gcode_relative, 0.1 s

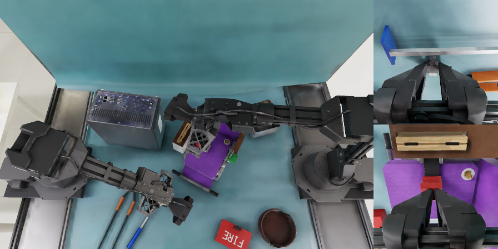R 67 -32 183, 1 4 -100, 88 -47 -1, 0. L -65 148 13, 19 32 -93, -86 51 0, 15. Camera -189 14 860, 42 1 -91, 1 -100 0

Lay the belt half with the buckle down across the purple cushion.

T1 G91 G1 X0.2 Y0.4 Z12.9
T2 G91 G1 X0.0 Y0.0 Z0.0 A0.0 B0.0 C0.0 S0.0
